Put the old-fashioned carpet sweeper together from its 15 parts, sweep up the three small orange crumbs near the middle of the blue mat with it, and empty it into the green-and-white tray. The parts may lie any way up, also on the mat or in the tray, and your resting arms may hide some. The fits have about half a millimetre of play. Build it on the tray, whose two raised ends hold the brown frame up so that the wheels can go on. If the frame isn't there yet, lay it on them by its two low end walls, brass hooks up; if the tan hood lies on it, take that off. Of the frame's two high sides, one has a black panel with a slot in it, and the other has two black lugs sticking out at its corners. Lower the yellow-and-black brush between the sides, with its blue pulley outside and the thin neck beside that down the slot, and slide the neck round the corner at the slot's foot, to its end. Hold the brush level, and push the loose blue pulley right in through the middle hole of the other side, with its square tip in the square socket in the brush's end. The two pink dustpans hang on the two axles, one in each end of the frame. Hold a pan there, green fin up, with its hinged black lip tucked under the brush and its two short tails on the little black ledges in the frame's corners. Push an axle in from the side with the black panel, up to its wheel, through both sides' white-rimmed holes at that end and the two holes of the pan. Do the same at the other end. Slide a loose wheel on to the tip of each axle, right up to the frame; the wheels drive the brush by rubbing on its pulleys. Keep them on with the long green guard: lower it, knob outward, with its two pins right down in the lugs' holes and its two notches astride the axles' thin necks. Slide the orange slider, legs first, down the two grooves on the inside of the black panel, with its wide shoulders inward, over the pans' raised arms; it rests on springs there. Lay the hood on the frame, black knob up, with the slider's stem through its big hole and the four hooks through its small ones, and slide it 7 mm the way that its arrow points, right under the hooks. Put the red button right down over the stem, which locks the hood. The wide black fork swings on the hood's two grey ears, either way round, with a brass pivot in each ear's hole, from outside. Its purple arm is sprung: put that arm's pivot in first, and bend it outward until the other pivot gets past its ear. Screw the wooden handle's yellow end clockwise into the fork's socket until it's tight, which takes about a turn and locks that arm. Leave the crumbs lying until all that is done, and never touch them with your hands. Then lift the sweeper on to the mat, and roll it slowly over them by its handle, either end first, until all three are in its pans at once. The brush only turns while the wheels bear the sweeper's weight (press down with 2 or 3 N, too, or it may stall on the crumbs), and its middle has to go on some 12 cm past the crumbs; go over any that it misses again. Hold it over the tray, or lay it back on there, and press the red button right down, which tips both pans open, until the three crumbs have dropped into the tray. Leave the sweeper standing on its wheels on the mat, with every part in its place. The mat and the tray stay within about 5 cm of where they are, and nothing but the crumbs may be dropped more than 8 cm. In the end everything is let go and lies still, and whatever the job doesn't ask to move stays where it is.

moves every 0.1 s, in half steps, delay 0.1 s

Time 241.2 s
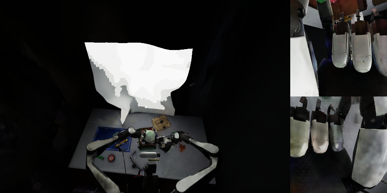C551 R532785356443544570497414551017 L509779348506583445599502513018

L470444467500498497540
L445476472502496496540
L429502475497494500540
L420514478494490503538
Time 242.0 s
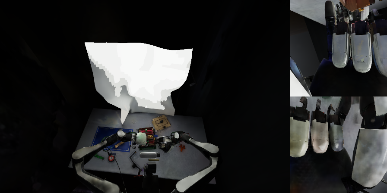C551 R532785356443544570497414551017 L492774339512583445598498518072

L422522476493490501505
L420522478494490503500
L419522479494490503500
L419520479494490503500
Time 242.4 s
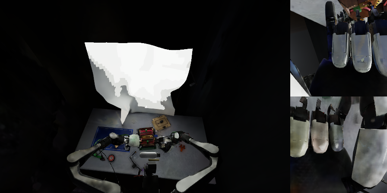C551 R532785356443544570497414551017 L477778335515581444597498524074

L419520476493490501500
L416522476493490501500
L419522476493490504500
L419522476493492504500
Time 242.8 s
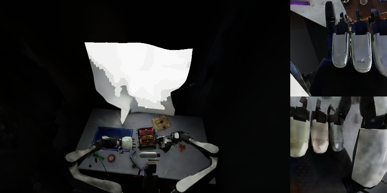C551 R532785356443544570497414551017 L466781332519580443596497528074

L419522476494492503500
L420522475493492501500
L419522473491492502500
L422522474493492501500
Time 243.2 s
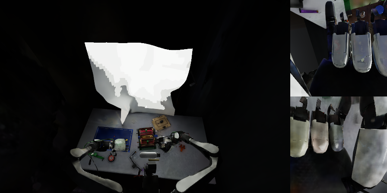C551 R532785356443544570497414551017 L451784328522578442594497533074

L429522475494492503500
L451516479494494503500
L463514483493496501500
L467512484
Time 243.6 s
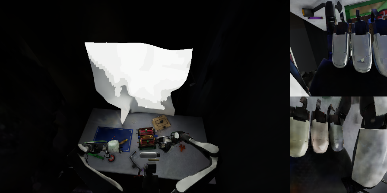C551 R532785356443544570497414551017 L441787326524578442593499537074

L464514487
L468512489497498503500
L476508489
L482506492497498500500
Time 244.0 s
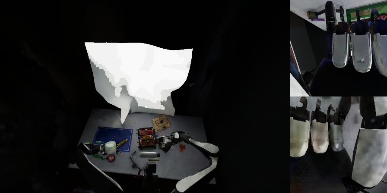C551 R532785356443544570497414551017 L435788324525577441592500538074

L482506492
L483508494
L483508494497498500500
L486506494
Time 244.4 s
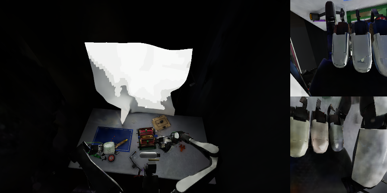C551 R532785356443544570497414551017 L432789323526576441592499539074

L490504495
L496502496
hold
hold
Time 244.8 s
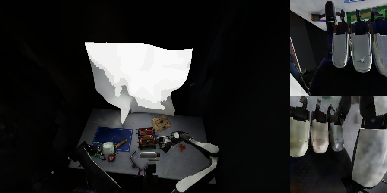C551 R532785356443544570497414551017 L431789323526576441592500539074

L499518499500498500496
L499532499
L500538497
L500534497
L500526500
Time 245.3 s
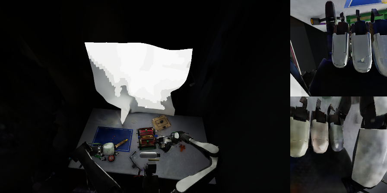C551 R532785356443544570497414551017 L431795323527576441592499540074

L500520500
L500518500
L499518499
L499518499
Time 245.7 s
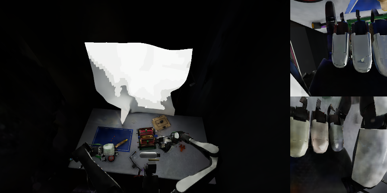C551 R532785356443544570497414551017 L431798323527576441592499540074

L500518500
L500512500501500501460
L500506500501500501460
L501506501501498501460
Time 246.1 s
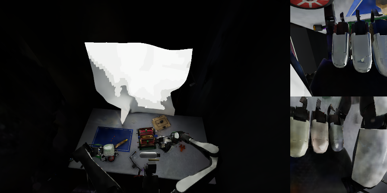C551 R532785356443544570497414551017 L431799323526577441592499539056

L502506496499500501460
L502506496499500501460
L501506499499500501460
L501506499
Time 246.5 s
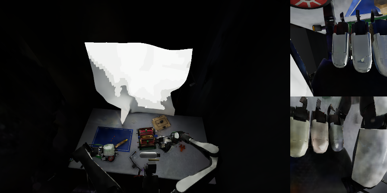C551 R532785356443544570497414551017 L431799323526577441592499540055

L501504499
L500504497
L500504497
L500504497
L500504497
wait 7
R499500501
R496500501
hold
R497500500
R497500500
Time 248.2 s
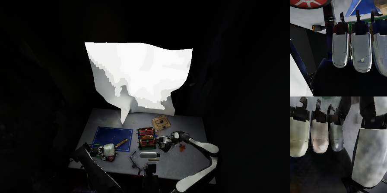C551 R532785356444544570497414551017 L431799323526577441592500540055

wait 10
L502462496
L503422494500502500490
L511420503513514496490
L515436522529524493490
L519466524530528494490
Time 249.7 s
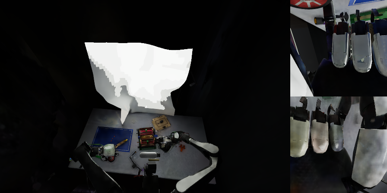C551 R532785356444544570497414551017 L432791323521581446594497533055

L528480513526528493490
L528482515527528491490
L525482518527528491490
L523482517527528491490
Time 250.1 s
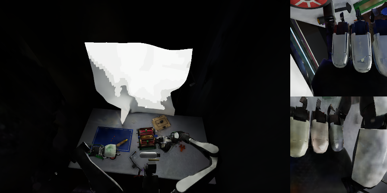C551 R532785356444544570497414551017 L436790325514589457599491515055

L523482517527528491490
L523482517526528493490
L523482517526528493490
L523482517529526493490
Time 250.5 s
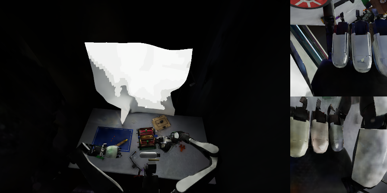C551 R532785356444544570497414551017 L442790328510596474599488491055

L523484517529526493490
L523484514526528493490
L522484515526528493490
L519484518527528494490
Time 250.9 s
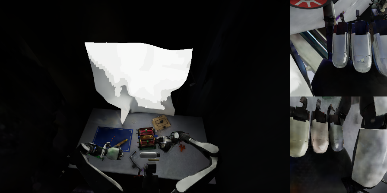C551 R532785355444544570497414551017 L446789330509599489595488472055

L518486516527526494490
L519486515527526494490
L519486515524526494490
L519486515524528494490
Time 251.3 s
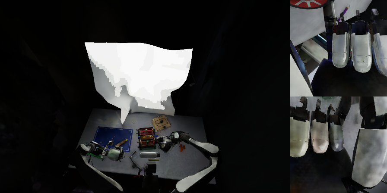C551 R532785355444544570497414551017 L451788333512599508587494451055

L520486517527528494490
L520486517527528494490
L519486515526526496490
L518486516526526496490
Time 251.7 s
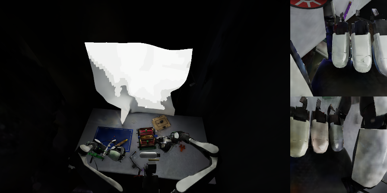C551 R532785355444544570497414551017 L455788335517596523577501436055

L516486515526526496490
L516488515526526496490
L516488515526526496490
L518488516524528494490
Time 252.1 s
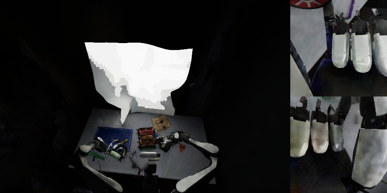C551 R532785355443544570497414551017 L460787338526588539562515423055

L518488516524528494490
L516488515526526496490
L516488515526526496490
L515488513526526496490
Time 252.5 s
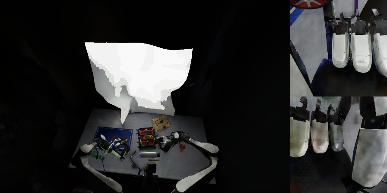C551 R532785355443544570497414551017 L465787341538579549547529417055

L515490516524526497490
L515490516524526497490
L515488516526526496490
L515490516524524497490
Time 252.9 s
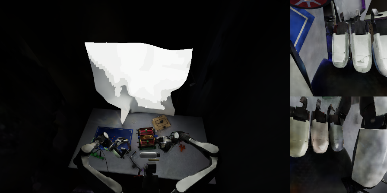C551 R532785355443544570497414551017 L469786343550567555532545416055

L515490516524524497490
L515490516524526497490
L513490515524526497490
L513490515524524497490
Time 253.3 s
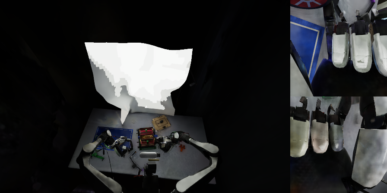C551 R532785355443544570497414551017 L473785346560557556519558421055

L511492512520520498490
L507492510514514498490
L504492507507510499490
L503494506503506500490
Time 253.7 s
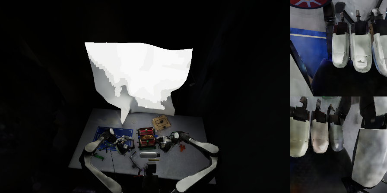C551 R532785355443544570497414551017 L477785348569547555510569428055

L503494503503504500490
L503494503503504500490
L497492503
L494492500
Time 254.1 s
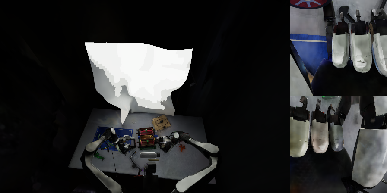C551 R532785355443544570497414551017 L480785349571545554508572431055

L489494499
L486494499
L487494498
L485494498
L489496499
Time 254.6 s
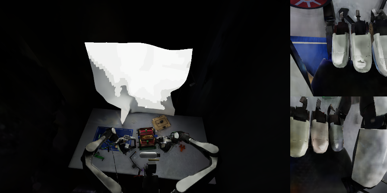C551 R532785355443544570497414551017 L480785349572545554507571430055

L492498500
L494500500
hold
hold
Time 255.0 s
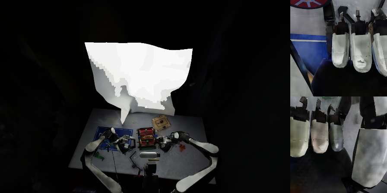C551 R532785355443544570497414551017 L479784349571545554507571430055

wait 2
L506498500499500499490
L508494500496498496490
L511496501
L513502499500500500490
L510502499
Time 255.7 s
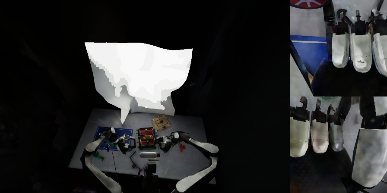C551 R532785355443544570497414551017 L479784349571545554509570429055

L507500499
L506500500
L504500502
L503500500
L503500500
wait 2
L507500502
L513500502
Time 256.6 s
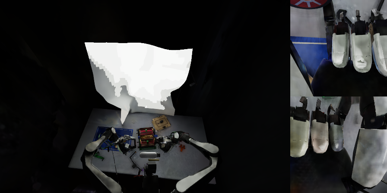C551 R532785355443544570497414551017 L480784348571545553508570429055

L515500502
L516500499
L516498499
L516498499
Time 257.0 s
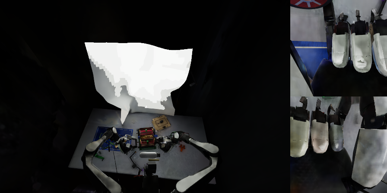C551 R532785355443544570497414551017 L483784349571545554509570429055

L510498499
L506500500
hold
hold
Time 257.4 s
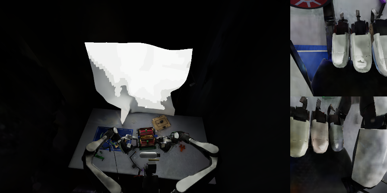C551 R532785355443544570497414551017 L484784349571545554509570429055

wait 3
L503500500
L504500499
L507500499
L513500499
L517500501
